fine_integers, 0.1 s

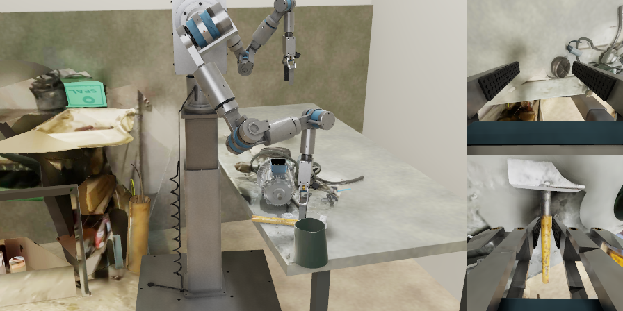R 317 -367 20, -6 -16 -98, -31 -93 17, 21. L 411 401 324, 3 -2 -100, 2 -100 2, 93. Base. Camera -76 -1976 857, 9 93 -34, 100 -10 0
31707,-36668,2009,29317,-4825,-544,2097,41080,40096,32383,31186,376,428,9254,0,0,0

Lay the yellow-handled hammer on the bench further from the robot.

31947,-36677,2637,29311,-4553,-581,0,41088,40095,32379,31185,376,420,9254,-7,2,-3
